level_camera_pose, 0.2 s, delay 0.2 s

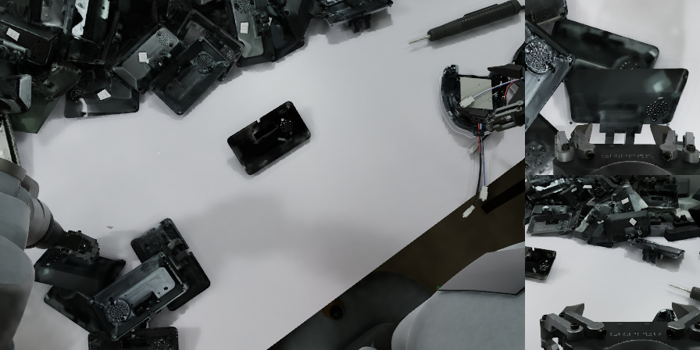R 373 794 434, -65 56 52, 64 2 77, 102. L -332 902 161, 5 100 -3, -97 6 23, 71. Camera 947, 0 95 32, 100 0 0
R593699358435556552564502577102 L417726290505600497403506523071

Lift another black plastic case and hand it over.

L417726290505600497403506523018
